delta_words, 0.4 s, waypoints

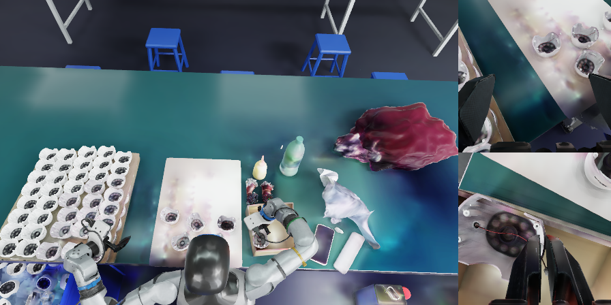R 138 1101 389, -31 93 -18, -45 2 90, 5. L -360 948 321, 44 57 69, 85 -2 -52, 82. Camera 1180, 2 82 57, 100 -2 0

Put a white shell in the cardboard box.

R left 4 down 25 near 3 tipright 1 close 5 L right 0
